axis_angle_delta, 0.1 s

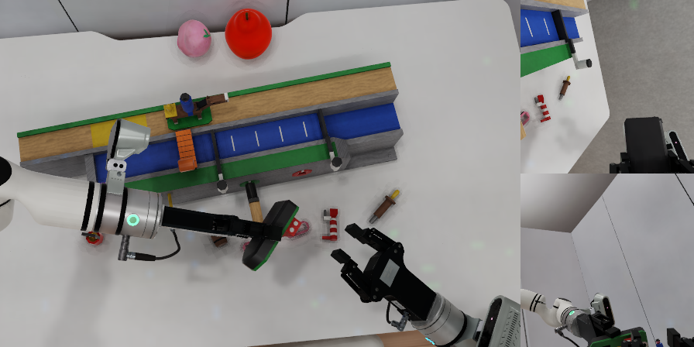R 236 -75 242, 66 68 32, 76 -60 -26, 35. L 265 31 237, -20 -91 -36, -17 -33 93, 44. Camera 165 48 932, 25 -3 -97, -12 -99 0

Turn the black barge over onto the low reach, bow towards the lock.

right position: 0.1 -0.1 -0.1; rotation: 0.55 -0.03 -0.84 0.3; gripper: 3.4
left position: 0.0 -1.2 1.0; rotation: -0.13 0.99 0.08 6.0; gripper: 0.0
